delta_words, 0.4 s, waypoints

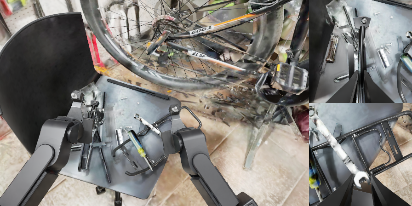R 92 748 338, -19 89 41, 96 8 26, 28. L -173 695 350, 16 84 52, 98 -9 -16, 9. Camera 826, 4 84 54, 100 -5 0

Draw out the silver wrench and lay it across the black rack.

R right 9 near 16 tipaway 2 cw 4 tipleft 3 close 28 L close 9
